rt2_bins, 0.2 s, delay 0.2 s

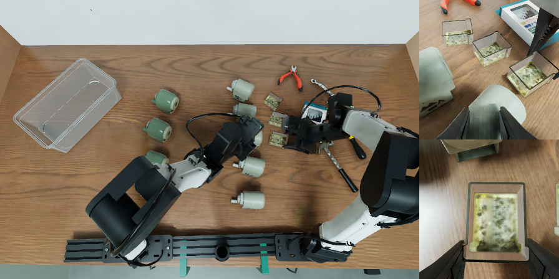R 332 -222 40, 12 58 -81, 97 -24 -3, 47. L 338 -91 89, 57 -64 -52, -75 -66 0, 24. Camera 57 31 795, 35 1 -94, 0 -100 -1

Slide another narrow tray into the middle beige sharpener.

0 129 130 132 125 122 130 158 128 128 128 128 128 128 187
